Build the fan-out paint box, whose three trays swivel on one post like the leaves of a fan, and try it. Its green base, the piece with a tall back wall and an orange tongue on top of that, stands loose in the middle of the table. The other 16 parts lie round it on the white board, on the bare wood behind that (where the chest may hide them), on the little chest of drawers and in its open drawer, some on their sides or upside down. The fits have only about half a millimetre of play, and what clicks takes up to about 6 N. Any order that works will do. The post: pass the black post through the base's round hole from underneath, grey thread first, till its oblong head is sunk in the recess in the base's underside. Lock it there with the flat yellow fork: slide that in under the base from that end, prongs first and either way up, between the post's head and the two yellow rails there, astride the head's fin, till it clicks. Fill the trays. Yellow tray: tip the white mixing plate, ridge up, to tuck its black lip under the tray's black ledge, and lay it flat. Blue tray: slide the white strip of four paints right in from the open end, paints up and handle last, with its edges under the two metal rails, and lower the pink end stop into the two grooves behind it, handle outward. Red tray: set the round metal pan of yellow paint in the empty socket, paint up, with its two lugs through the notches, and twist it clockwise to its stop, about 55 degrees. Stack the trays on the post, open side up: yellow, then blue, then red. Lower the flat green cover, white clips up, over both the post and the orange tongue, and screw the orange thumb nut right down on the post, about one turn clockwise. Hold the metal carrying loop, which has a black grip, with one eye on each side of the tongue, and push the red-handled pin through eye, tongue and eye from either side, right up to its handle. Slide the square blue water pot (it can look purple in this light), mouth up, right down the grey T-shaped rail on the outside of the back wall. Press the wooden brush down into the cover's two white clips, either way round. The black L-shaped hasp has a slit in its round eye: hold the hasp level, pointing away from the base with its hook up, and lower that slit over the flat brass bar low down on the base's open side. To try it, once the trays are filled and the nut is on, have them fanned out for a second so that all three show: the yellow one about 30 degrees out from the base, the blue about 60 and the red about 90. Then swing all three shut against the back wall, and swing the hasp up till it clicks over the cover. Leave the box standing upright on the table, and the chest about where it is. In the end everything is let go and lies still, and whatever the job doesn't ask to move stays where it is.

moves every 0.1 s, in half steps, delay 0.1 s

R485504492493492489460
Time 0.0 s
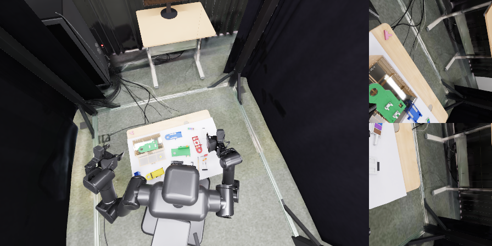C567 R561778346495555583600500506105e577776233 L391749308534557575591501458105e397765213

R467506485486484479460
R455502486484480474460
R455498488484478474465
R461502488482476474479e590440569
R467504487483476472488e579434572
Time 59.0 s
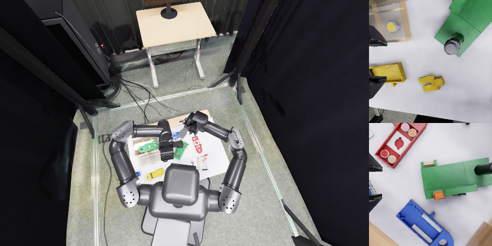C567 R511787347496600494417500556029e577711298 L467790291492593463524466409043e414699307

L508512485511490507500
L512512483510490505500
L514512481510490503500
L514512481510490503500
L514512479508490505500
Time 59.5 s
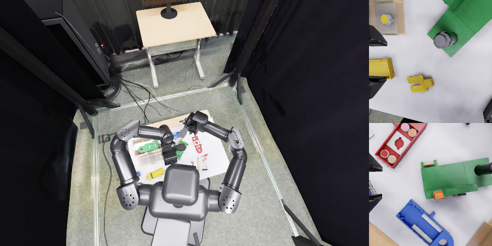C567 R511787347496600494417500556029e577711298 L471793287492595471534476409043e419691308

L514512481510490505500
L514514481510490503500
L514512481510490503500
L514512481510490503500
L514512481508490503500
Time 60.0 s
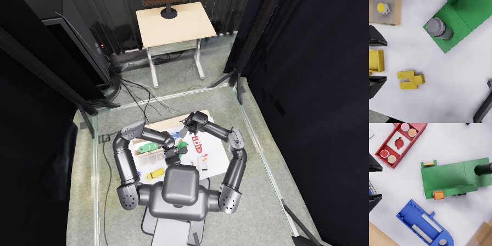C567 R511787347496600494417500556029e577711298 L476797282491597479543485411043e423690309

L512510481508492503500
L512510483508492503500
L510510483506492501500
L509510487506494501500e500518504
L505506488504496502500
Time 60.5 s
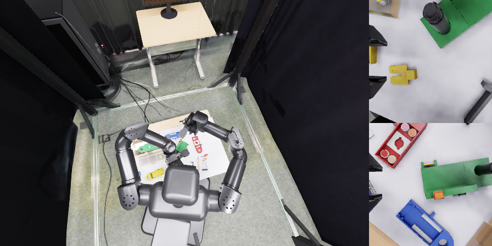C567 R511787347496600494417500556029e577711298 L479799278491599486549492413043e426691310

L509504489502494500500
L509504493504494500500
L507506491504496500500
L507506491504496500500
L505504490504496500500e496520502
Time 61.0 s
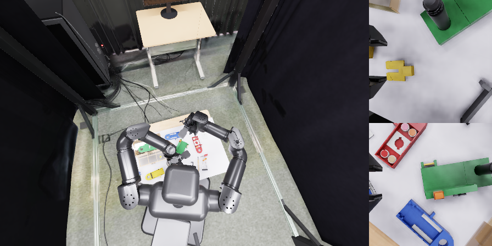C567 R511787347496600494417500556029e577711298 L481800276491599488552495415043e426694310

L505504492504496500500e494522501
L507504493
L505502494502496500500
L504502496
L505502494502498500500
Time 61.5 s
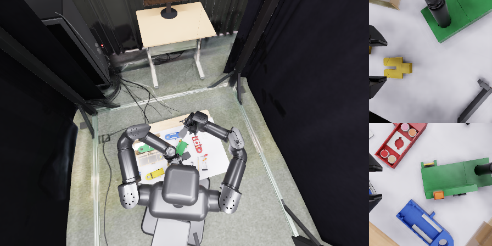C567 R511787347496600494417500556029e577711298 L482801275491599490555497416043e426697311

L504502496e496516502
L502502496502496500500e494518501
L502502496
L502502496
L502502498502498500500
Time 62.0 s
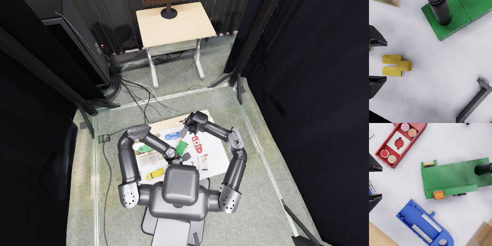C567 R511787347496600494417500556029e577711298 L483802274491599492556498417043e426700311

L504502498
L504502496502498500500
L502502496e494520499
L502502496502498502500e494522499
L504502496
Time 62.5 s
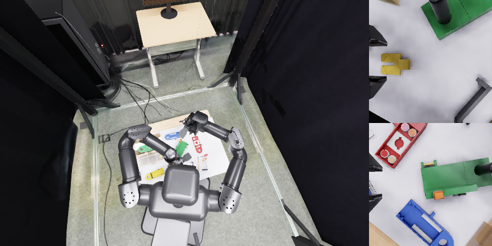C567 R511787347496600494417500556029e577711298 L483802273490599493557500418043e426702311

L504502498502496500500
hold
hold
hold
hold
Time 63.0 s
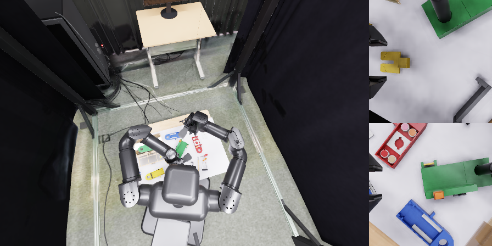C567 R511787347496600494417500556029e577711298 L484802273490599494558501419043e426704311

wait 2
L506510503500500500489
L510518505500502498489
L511522507500502498492
L510520505
L512518505e504528500
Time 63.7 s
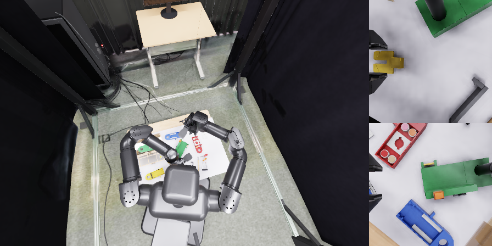C567 R511787347496600494417500556029e577711298 L486806274491599494558500418033e428706311

L510516505e500530500
L508508503
L506508503
L506510503
L504512502
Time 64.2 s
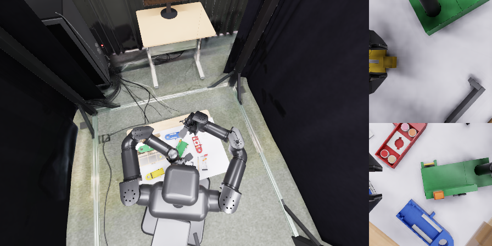C567 R511787347496600494417500556029e577711298 L487809275491599494558500418033e428711311

L504512502e496524498
L504512500e494526497
L506510501
L504508502
L504506502
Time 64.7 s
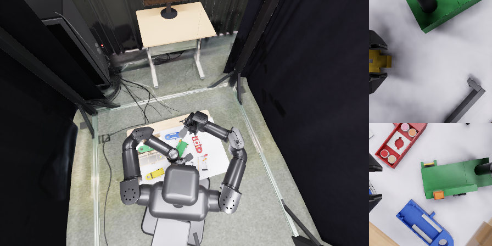C567 R511787347496600494417500556029e577711298 L488812275491599494558500418033e428714311

L502504500
L502504500e494518497
L500506500e492520497
L502506500
L502504502
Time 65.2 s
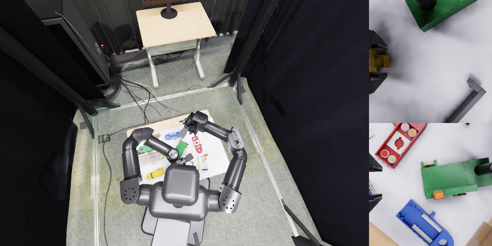C567 R511787347496600494417500556029e577711298 L488813275491599494558500418033e427717311

L502504500
L502506500
L502506500
L500506500e494516497
L500506500e492518495
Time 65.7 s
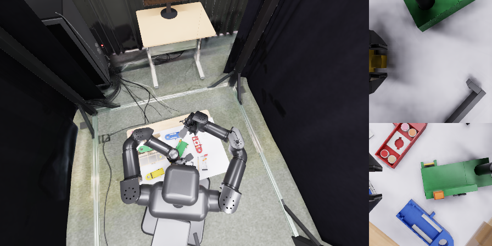C567 R511787347496600494417500556029e577711298 L488814275491599494557501418033e427718310

L502504500
L504504502
L502504502
hold
hold
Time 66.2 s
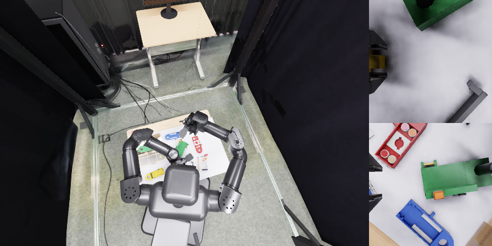C567 R511787347496600494417500556029e577711298 L488815275491599494558500418033e427720310

hold
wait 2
L502500500500502500467
L500500500500502500467
L500500500500500500479
L500500500500500500482
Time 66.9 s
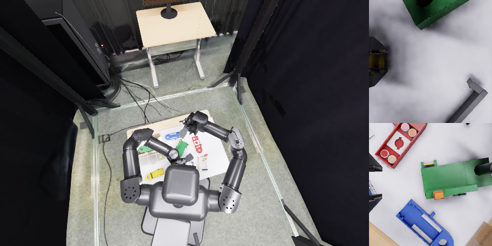C567 R511787347496600494417500556029e577711298 L488816275491599494557500418019e427720310

L500500500500500500482
L500500500500500500482
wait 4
L500488502500502500490
L498476502500506500490
L498470504500508498490
L498468504500508498490
L500478502
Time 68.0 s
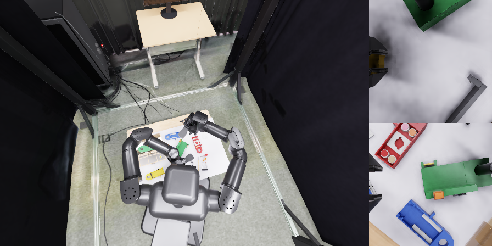C567 R511787347496600494417500556029e577711298 L488811275491599494553500415019e427717310

L496486504500518498490e496498500
L489490505500532496490e498498500
L489492507498534496490
L489492507500534496490
L491492509500536496490
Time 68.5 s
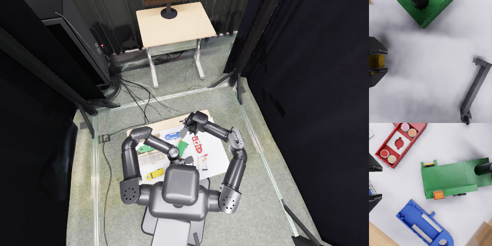C567 R511787347496600494417500556029e577711298 L485808276493600496530498405019e427715311

L489492505500536496490
L489492507500536496490
L489492505500536498490e500508500
L491492505502536498490e500512498
L492494501500536496490
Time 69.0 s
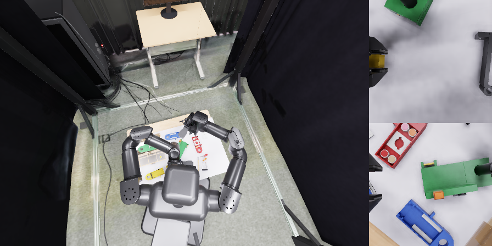C567 R511787347496600494417500556029e577711298 L482807277494600498497498400019e428715311

L490492503498536496490
L490492503500536496490
L492492503500536496490
L490492501500536498490e500484502
L490492503500536498490e500474504
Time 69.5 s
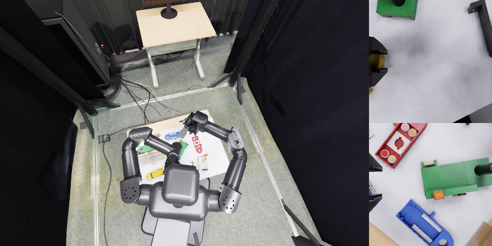C567 R511787347496600494417500556029e577711298 L479806278496600499464498407019e427716311

L487490505502538498490
L485492505502536498490
L490492501502536496490
L488492499500538496490e498428504
L484492500500538498490e506406503
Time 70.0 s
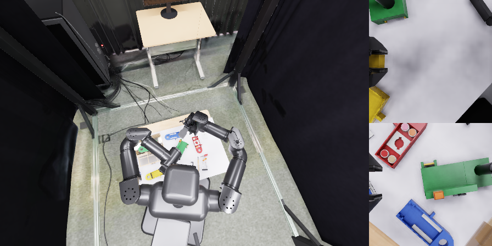C567 R511787347496600494417500556029e577711298 L477804279499600501435500424019e425709310

L475494508504538502490
L478498504504536502490
L480500502502536500490
L480500504502536500490
L477500506504536502490
